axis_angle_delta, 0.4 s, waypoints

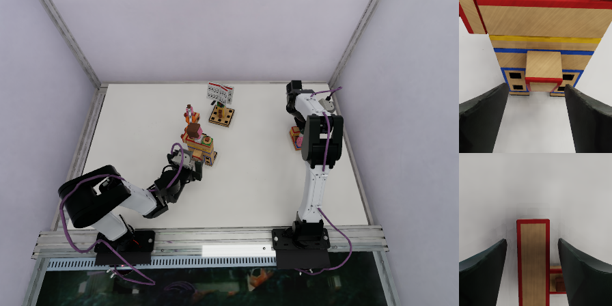R 457 -404 49, 11 -69 -71, -99 -15 -1, 53. L 282 72 90, 93 -34 -13, -34 -94 0, 58. Camera -154 -36 928, 48 -3 -88, -2 -100 2

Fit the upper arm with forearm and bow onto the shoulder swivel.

right position: 0.0 0.0 0.0; gripper: 5.4
left position: 1.2 -1.0 0.9; rotation: -0.44 -0.87 -0.21 2.2; gripper: 5.7
